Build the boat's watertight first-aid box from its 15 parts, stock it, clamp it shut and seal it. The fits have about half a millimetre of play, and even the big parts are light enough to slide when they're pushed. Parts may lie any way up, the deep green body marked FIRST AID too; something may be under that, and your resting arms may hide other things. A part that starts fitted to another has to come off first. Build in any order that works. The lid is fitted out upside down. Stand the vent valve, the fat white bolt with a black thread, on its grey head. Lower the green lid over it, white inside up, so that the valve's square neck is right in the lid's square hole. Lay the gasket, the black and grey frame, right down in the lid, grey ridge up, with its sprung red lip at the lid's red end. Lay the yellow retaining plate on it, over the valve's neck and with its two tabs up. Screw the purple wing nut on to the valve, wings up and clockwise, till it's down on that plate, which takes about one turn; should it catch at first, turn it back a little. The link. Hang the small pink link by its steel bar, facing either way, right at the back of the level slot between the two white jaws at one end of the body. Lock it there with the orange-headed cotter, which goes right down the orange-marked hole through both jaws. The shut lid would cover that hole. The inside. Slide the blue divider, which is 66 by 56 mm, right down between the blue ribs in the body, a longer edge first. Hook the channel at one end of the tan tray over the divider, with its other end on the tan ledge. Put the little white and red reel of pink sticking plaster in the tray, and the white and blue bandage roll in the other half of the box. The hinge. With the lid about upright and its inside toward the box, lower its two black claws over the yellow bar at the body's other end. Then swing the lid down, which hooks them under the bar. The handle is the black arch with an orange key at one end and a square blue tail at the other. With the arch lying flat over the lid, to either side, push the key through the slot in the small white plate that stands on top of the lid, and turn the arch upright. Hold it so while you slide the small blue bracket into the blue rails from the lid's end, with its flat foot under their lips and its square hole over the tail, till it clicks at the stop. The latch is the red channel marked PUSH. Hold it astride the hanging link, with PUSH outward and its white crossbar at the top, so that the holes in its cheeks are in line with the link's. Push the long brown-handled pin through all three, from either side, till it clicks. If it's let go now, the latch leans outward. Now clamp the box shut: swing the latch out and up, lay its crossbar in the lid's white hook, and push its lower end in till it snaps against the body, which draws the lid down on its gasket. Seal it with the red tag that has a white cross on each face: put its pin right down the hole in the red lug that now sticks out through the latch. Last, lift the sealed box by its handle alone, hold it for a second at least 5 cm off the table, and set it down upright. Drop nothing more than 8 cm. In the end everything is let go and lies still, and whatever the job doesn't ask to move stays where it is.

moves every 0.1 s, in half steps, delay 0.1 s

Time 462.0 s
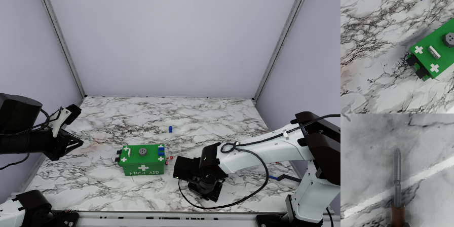C541 R536665320508598516589500453009 L431608338540571558583499444018

R508502502
R507502499
R507502499
R505502498
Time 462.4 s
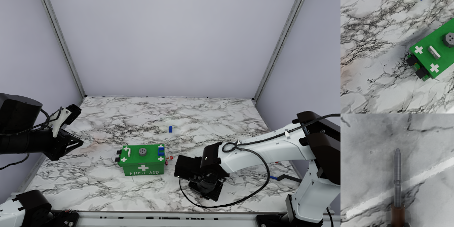C541 R536665321507598516588501453009 L431608338540571558583499444018

R505502498
R505502498
R505502498
R505502498
R505502498
R505502498
R505502498
R503500499
R500500500500500500492
R500500500500500500515
R501500498500500500515
R500500500500500500513
R491496500
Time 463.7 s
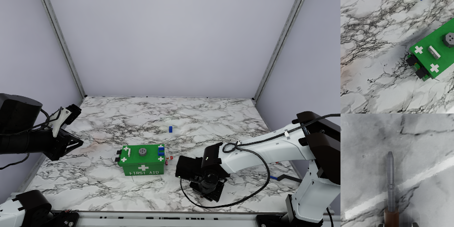C541 R538666321508598516588500453022 L431608338540571558583499444018

R491494500
R491496500
R491496500
R491496500
R491496500
R491496500
R493496501
R492496503
R492496503
R493496501
R496498500
hold
